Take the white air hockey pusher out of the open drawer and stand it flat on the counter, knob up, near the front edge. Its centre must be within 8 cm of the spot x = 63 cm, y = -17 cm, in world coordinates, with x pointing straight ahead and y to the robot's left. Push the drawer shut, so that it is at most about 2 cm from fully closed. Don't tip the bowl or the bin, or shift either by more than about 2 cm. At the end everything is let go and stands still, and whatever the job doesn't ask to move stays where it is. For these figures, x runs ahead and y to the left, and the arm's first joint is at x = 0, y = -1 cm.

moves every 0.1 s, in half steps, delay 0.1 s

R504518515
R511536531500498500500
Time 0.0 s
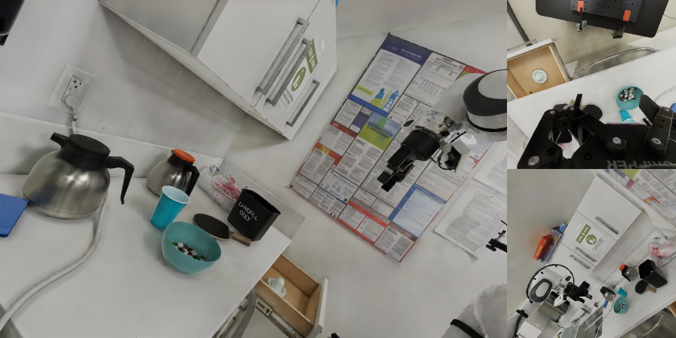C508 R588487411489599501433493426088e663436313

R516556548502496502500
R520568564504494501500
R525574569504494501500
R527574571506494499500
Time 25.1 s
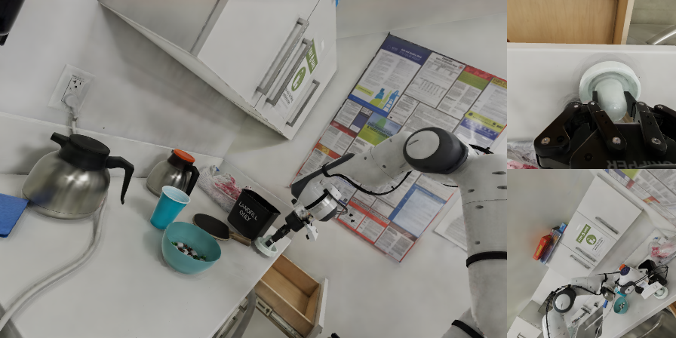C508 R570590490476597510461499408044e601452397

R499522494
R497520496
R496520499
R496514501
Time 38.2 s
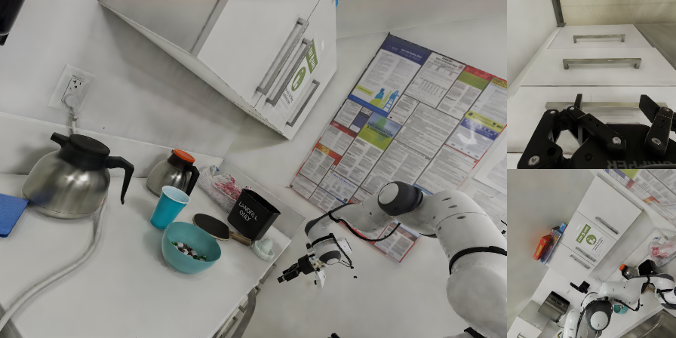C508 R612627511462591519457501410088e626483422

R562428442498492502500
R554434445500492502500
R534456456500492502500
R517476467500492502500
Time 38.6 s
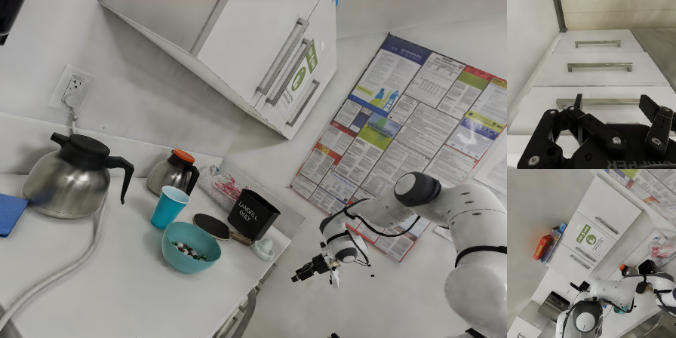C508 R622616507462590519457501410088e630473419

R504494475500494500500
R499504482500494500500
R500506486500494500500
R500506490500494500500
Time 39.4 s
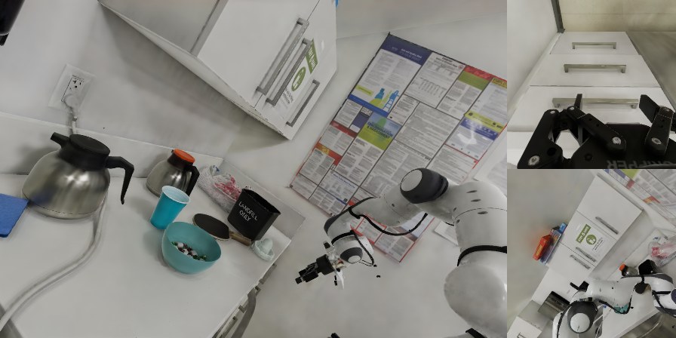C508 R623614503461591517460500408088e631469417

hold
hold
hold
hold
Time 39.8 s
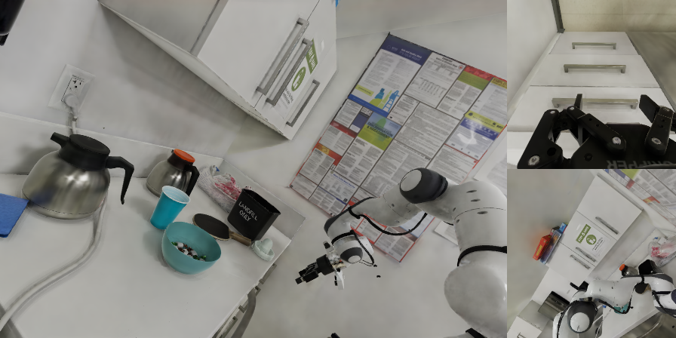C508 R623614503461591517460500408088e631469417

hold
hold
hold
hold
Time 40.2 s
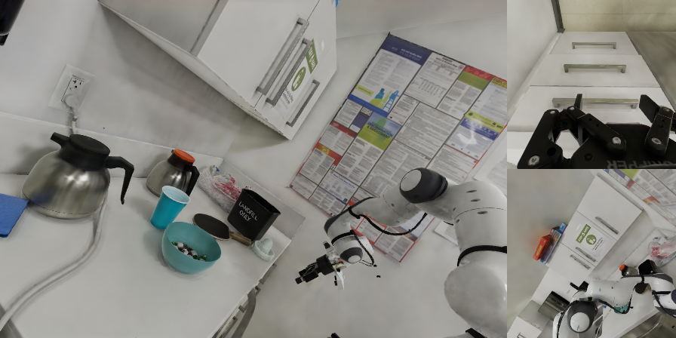C508 R623614503461590517460500408088e631469417

hold
hold
hold
hold
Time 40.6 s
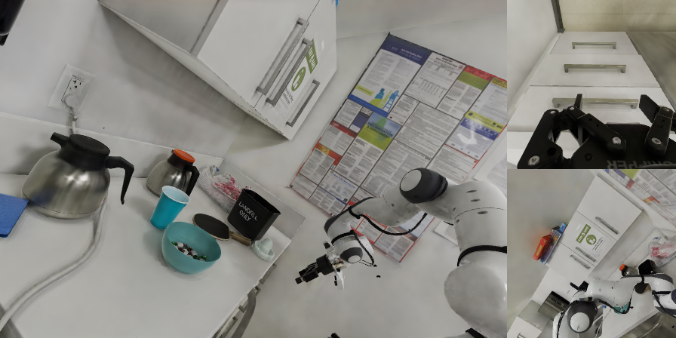C508 R623614503461590517460500408088e631469417

hold
hold
hold
hold
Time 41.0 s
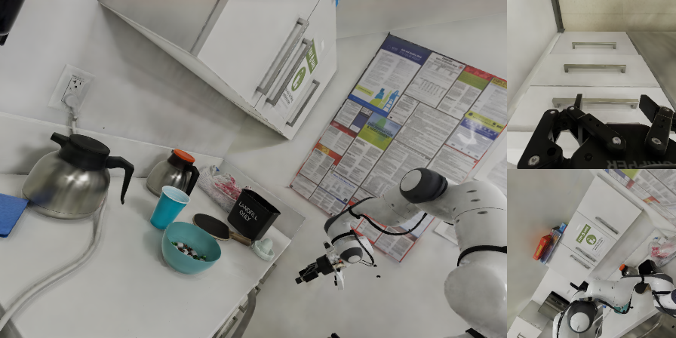C508 R623614503461590518460500408088e631469417

done
